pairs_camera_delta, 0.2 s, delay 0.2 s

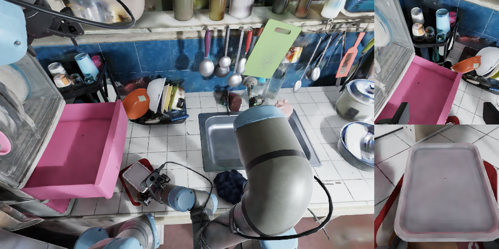R -175 281 891, -53 11 84, 63 -61 48, 88. L -316 -184 471, -25 13 96, 88 -37 28, 88. Camera 934, -2 -63 -77

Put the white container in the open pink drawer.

R: position x=+0 y=+0 z=+0 rotation rx=+0.0 ry=+0.0 rz=+0.2 grip=-40 | L: position x=+0 y=+0 z=+0 rotation rx=+0.0 ry=-0.1 rz=+0.0
